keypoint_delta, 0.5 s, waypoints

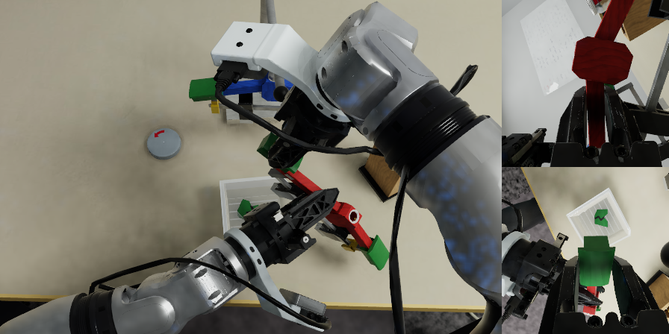R 32 462 261, -37 93 1, 40 16 90, 27. L 84 515 233, 78 12 62, -37 88 30, 14. Camera 670, 0 89 46, 100 0 0

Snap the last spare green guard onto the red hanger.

R495502494512506527491497478 L500500500505488496495512505
